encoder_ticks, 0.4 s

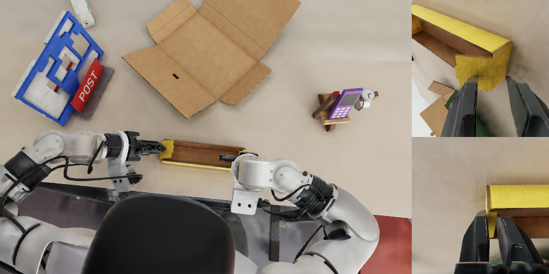R joints -49 -49 49 -28 -42 -28 86, 235 -80 29, 35 3 -94, -8 100 0, 9. L joints -20 78 -27 -17 44 -45 -20, 226 119 39, 26 -62 -74, -7 75 -66, 25. Camera 83 -21 684, 29 6 -96, 19 -98 0
1487,1486,2611,1728,1565,1730,3032,9,1816,2935,1739,1857,2554,1538,1816,25

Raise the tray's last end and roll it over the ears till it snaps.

1490,1488,2615,1728,1563,1729,3032,0,1686,2894,1653,1740,2451,1649,1485,26
